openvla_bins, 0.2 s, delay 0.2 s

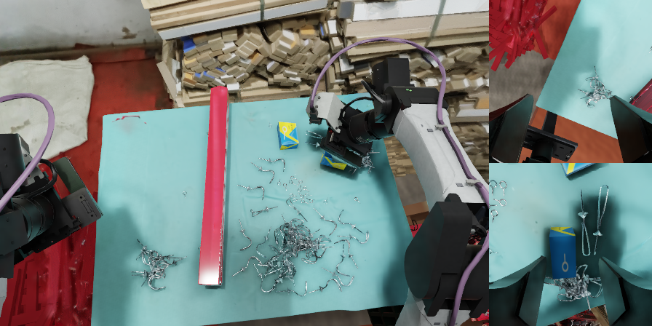R 210 -37 773, -44 14 88, 31 -90 30, 59. L -289 97 556, -24 -2 97, 85 -48 20, 86. Camera 764, -1 -38 -92

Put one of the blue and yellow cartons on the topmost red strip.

128 128 128 129 128 127 128 128 128 128 128 128 128 254
